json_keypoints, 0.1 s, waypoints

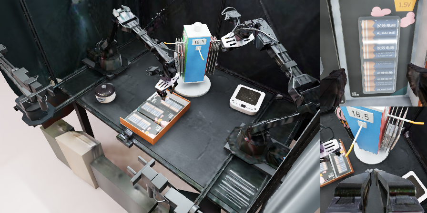R 131 -190 355, 23 55 -81, 92 -40 -1, 0. L -27 -1 79, 1 2 -100, 100 3 1, 55. Camera -758 -557 963, 53 44 -73, 64 -77 0
{"right": {"points": [103.7, -255.3, 451.3, 121.8, -185.9, 354.6, 140.2, -193.8, 354.4]}, "left": {"points": [-28.1, -3.5, 199.2, 10.1, 0.5, 79.5, -64.6, -1.8, 79.0]}}

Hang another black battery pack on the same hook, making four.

{"right": {"points": [101.9, -254.2, 450.8, 121.2, -185.2, 354.0, 139.4, -193.4, 353.9]}, "left": {"points": [-26.6, -1.7, 180.2, 12.0, 2.4, 60.6, -63.1, -1.1, 59.9]}}
